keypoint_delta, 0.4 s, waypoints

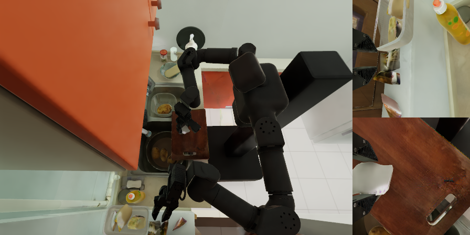R 49 1017 442, 8 100 1, -75 7 -66, 56. L -70 795 -52, -32 77 -55, 95 23 -21, 27. Camera 1120, 0 89 46, 100 0 0

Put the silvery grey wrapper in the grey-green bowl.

R512500565467503475530497525 L540500491495503502484507526
